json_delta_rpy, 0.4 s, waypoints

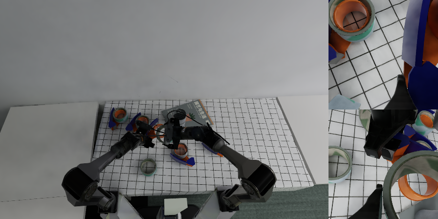R 276 7 226, 31 64 -71, 94 -8 34, 91. L 291 115 133, 41 -21 -89, -47 -88 -1, 42. Camera -95 20 1066, 52 -1 -85, -1 -100 0

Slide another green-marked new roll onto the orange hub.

{"right": {"position": {"x": 40.1, "y": 41.3, "z": -14.1}, "rotation": {"roll": 2.6, "pitch": -0.5, "yaw": 4.9}, "grip": 0.51}, "left": {"position": {"x": 0.0, "y": -0.1, "z": 0.2}, "grip": 0.00}}
